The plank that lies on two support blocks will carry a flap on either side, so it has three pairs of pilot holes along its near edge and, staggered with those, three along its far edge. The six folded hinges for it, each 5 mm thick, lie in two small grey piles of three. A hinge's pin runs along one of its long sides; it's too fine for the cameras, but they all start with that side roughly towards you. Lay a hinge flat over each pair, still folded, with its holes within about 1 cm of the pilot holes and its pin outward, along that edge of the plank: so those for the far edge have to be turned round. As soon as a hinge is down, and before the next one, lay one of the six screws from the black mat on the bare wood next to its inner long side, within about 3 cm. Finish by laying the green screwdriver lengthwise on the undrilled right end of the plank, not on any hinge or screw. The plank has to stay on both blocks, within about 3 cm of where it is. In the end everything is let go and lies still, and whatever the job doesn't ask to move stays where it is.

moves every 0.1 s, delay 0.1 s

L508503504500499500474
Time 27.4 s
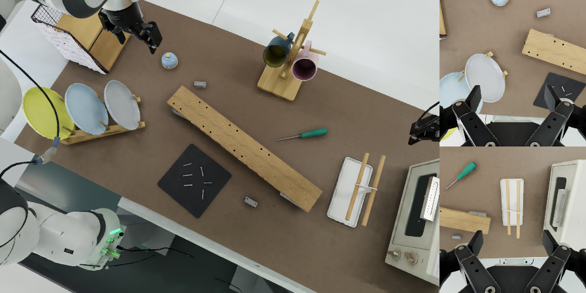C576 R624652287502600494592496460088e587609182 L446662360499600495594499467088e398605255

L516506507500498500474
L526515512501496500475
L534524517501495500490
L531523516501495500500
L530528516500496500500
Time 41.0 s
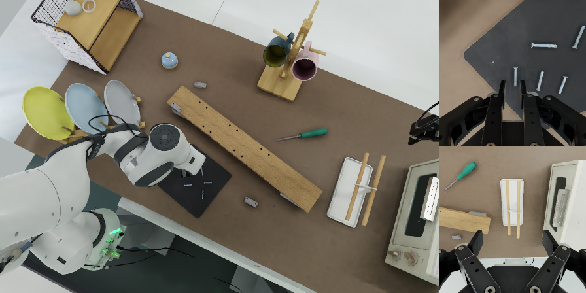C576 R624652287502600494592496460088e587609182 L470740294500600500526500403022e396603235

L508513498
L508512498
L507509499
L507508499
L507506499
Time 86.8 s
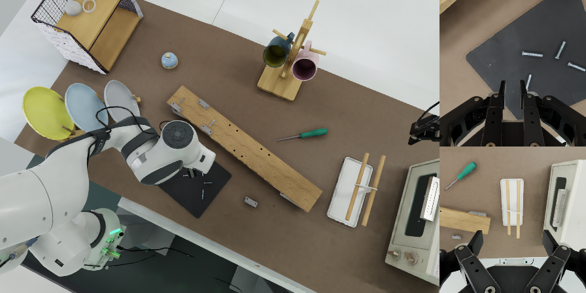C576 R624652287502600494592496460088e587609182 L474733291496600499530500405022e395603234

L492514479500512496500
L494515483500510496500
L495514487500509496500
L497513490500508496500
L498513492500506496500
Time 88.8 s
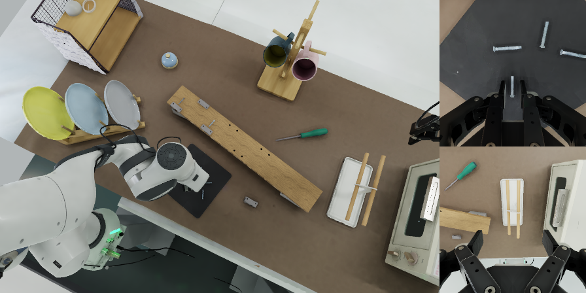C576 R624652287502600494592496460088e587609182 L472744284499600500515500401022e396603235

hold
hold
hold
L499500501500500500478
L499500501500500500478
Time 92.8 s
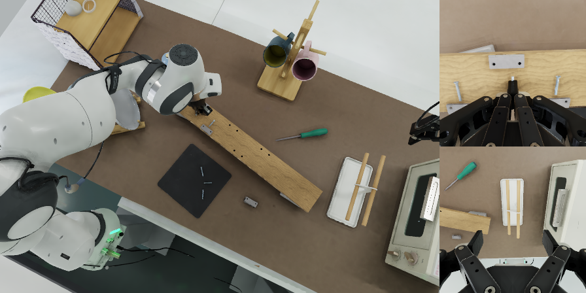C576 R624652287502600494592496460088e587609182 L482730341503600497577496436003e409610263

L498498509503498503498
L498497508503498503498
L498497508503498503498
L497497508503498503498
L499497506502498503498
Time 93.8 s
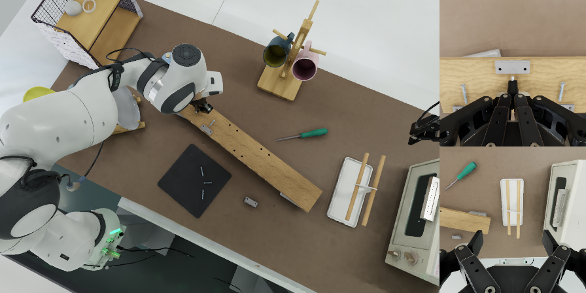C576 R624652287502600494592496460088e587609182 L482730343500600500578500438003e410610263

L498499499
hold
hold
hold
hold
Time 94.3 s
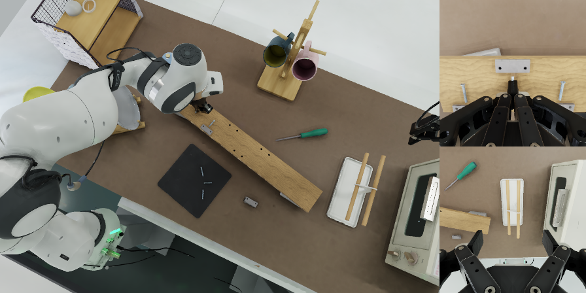C576 R624652287502600494592496460088e587609182 L482730343500600500578500438003e410610264

L500499499500500500520
L500499499500500500520
L500497499500500500520
L500495499500500500508
L501490497
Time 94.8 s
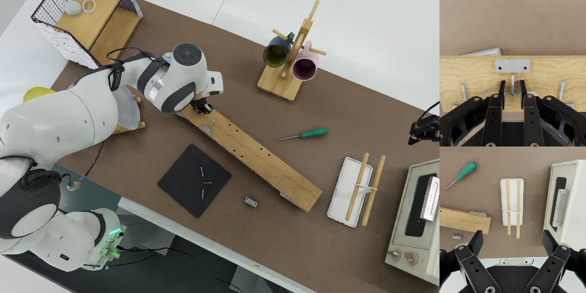C576 R624652287502600494592496460088e587609182 L482730343500600500578500438023e410610264

L502485494500499500500
L509484483500498499540
L514483471500498499540
L519485459500498499540
L522487452500498499527
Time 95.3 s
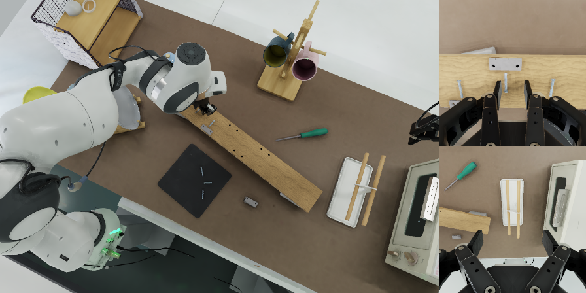C576 R624652287502600494592496460088e587609182 L485726340499600499579500439042e410610262

L517490455500497499514
L515493454
L514495454
L515495453500498499500
L516496451
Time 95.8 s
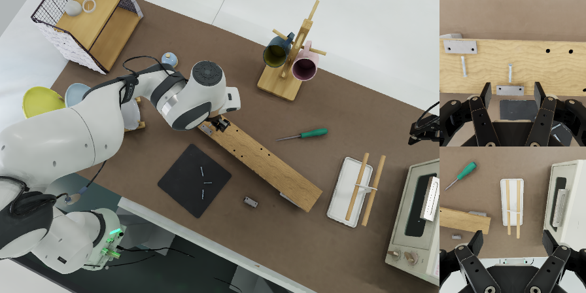C576 R624652287502600494592496460088e587609182 L495724326499600500580501440063e410608257

L517496451500497499500
L516497452500497499500
L516498452500497499500
L516498452500497499500
L516499453
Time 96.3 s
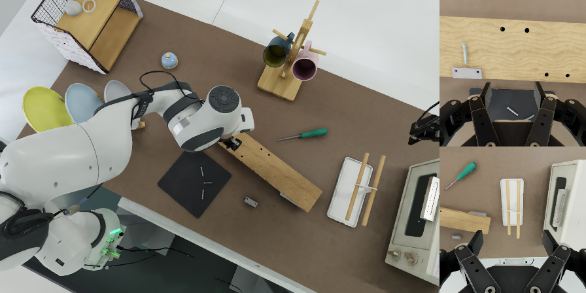C576 R624652287502600494592496460088e587609182 L505724308499600499582501442063e412608253

L516500454
L517501454501498498500
L517502456501498498500
L518503456501497498500
L519505457501498498500
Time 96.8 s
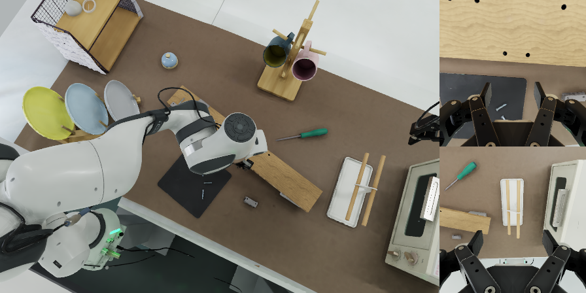C576 R624652287502600494592496460088e587609182 L513725291499600499583500444063e413608250

L519507459
L521511459501498499500
L523514459
L525516460
L527518460500498498500
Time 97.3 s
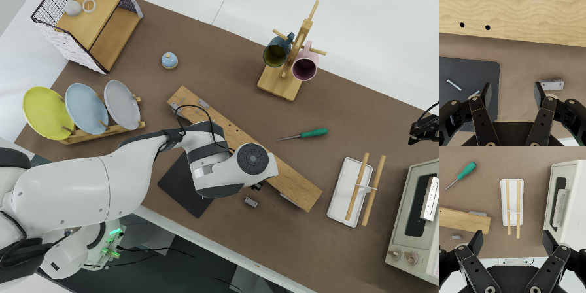C576 R624652287502600494592496460088e587609182 L519726277499600500584501446063e415608249

L528520462499498498500
L523517471
L521519475499498499500
L519519480
L517516483
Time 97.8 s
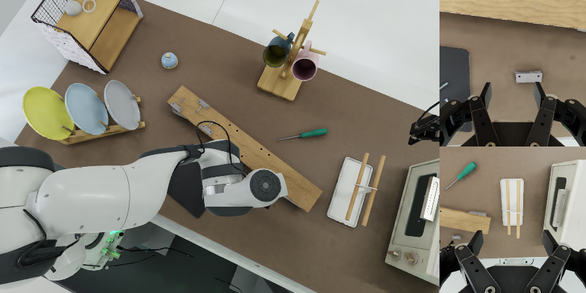C576 R624652287502600494592496460088e587609182 L526731265498600500585502448063e421611250

L514517486499498498500
L512517489
L510517492
L508516494
L507514495
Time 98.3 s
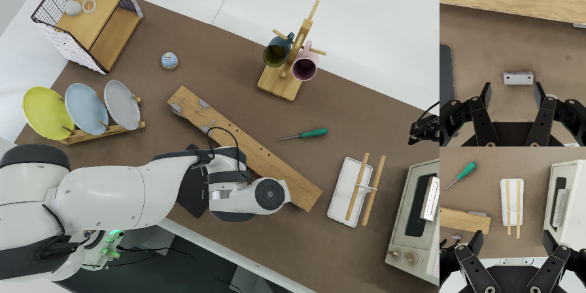C576 R624652287502600494592496460088e587609182 L528737261498600500586501449063e425613251

L506513496
L506510497
L505510498
L505510498
L505509498
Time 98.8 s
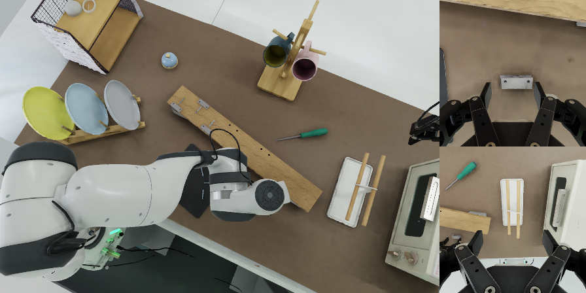C576 R624652287502600494592496460088e587609182 L529740261498600500586501449063e427614253

L504507498
L504505498
L504504498
L504503498
L504503498
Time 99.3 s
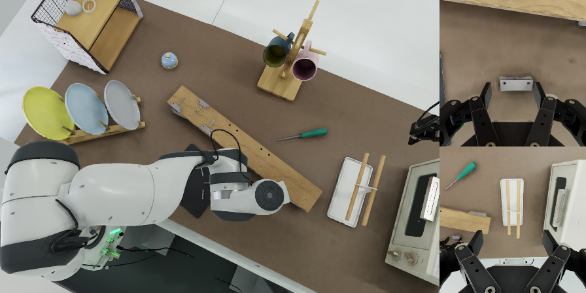C576 R624652287502600494592496460088e587609182 L529742261499600500586501449063e428615253

L503503499
L501503499
hold
hold
hold
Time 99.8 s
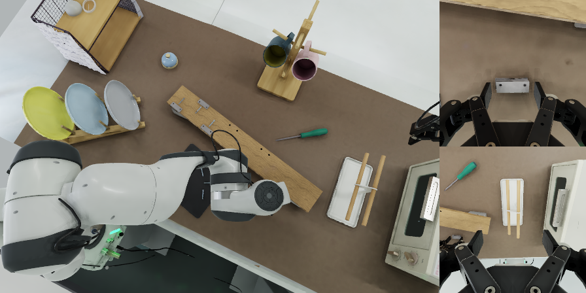C576 R624652287502600494592496460088e587609182 L530743260500600500586500449063e428615254

hold
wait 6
L499498501500500500460
L499498501500500500460
L499496500500500500460
L499495500500500500460
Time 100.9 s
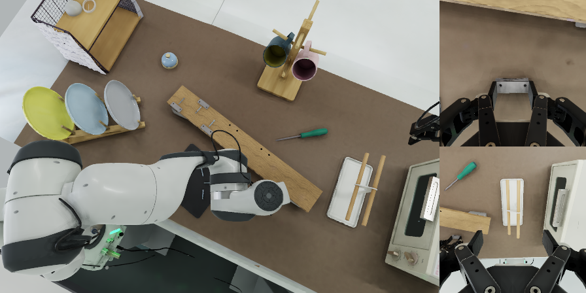C576 R624652287502600494592496460088e587609182 L530743260500600499586500449046e428615254

L499489500500505500460
L499482501500509500460
L499477503500517500460
L497473505500523501490
L495473507500527501490
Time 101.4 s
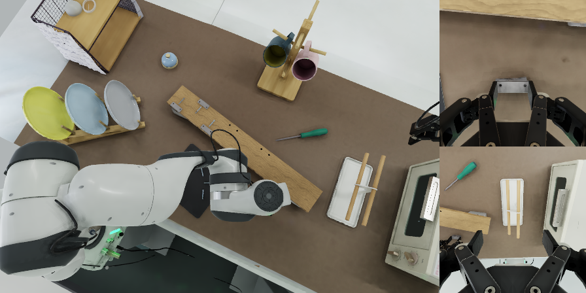C576 R624652287502600494592496460088e587609182 L531740261501600501582500442045e427614253

L494474509499529501490
L494477511498529502490
L493480512497529502490
L493482512497529502490
L494483512497528502490
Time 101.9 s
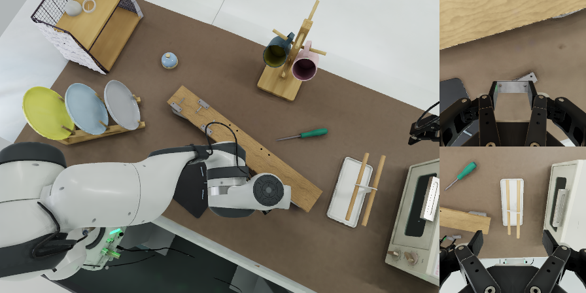C576 R624652287502600494592496460088e587609182 L529733267501600503554502416045e423612252

L494484512497528502490
L494484512496528502490
L494485512496529502490
L494486512496529501490
L494486512496529501490
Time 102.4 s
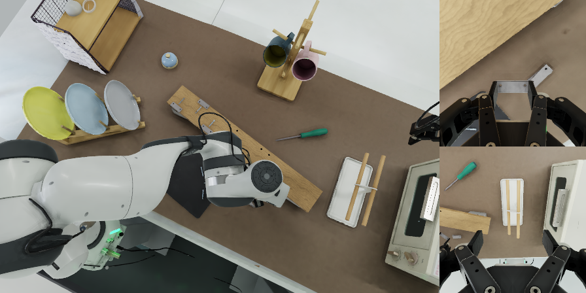C576 R624652287502600494592496460088e587609182 L528730273501600503525503403045e421611253

L494487512496529501490
L494487512496529502490
L494487513497529502490
L495487513496528501490
L495488513496528501490
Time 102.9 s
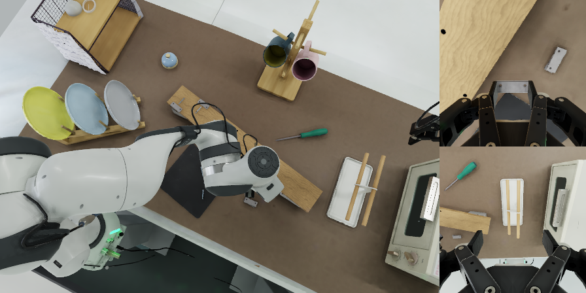C576 R624652287502600494592496460088e587609182 L526728281500600503490503401045e420611254

L494489513496529501490
L494489513496529501490
L495489513496529501490
L495489513496529501490
L495489513496529501490
